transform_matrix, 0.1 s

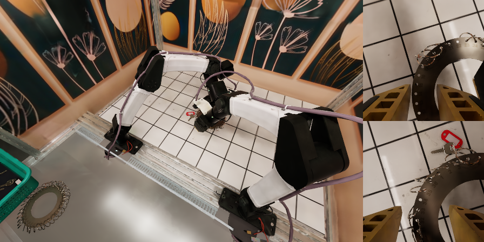R 226 -13 89, 11 43 -90, 96 -28 -2, 56. L 332 -49 99, -14 -45 -88, -96 28 1, 28. Camera -185 -131 637, 54 30 -79, 49 -87 0
right matrix: 0.262 0.959 0.106 0.226 0.859 -0.282 0.427 -0.013 0.440 -0.021 -0.898 0.089; gripper: 0.056
left matrix: -0.244 -0.959 -0.143 0.332 -0.845 0.283 -0.453 -0.049 0.475 0.010 -0.880 0.099; gripper: 0.028

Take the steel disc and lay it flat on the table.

right matrix: 0.262 0.959 0.105 0.225 0.859 -0.281 0.427 -0.013 0.440 -0.021 -0.898 0.089; gripper: 0.015
left matrix: -0.243 -0.959 -0.142 0.332 -0.846 0.282 -0.453 -0.049 0.475 0.010 -0.880 0.099; gripper: 0.000
